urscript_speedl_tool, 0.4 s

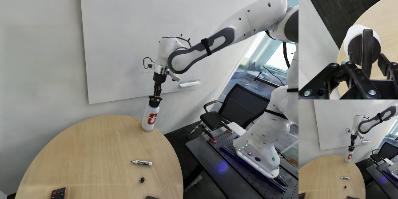R 127 389 652, 7 100 3, 3 3 -100, 44. Camera 671, 12 54 83, 98 -21 0

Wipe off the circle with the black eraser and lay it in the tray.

speedl(in_tool([-0.026, 0.244, -0.019, -0.02, 0.11, 0.00]), a=5)
rq_move(91)
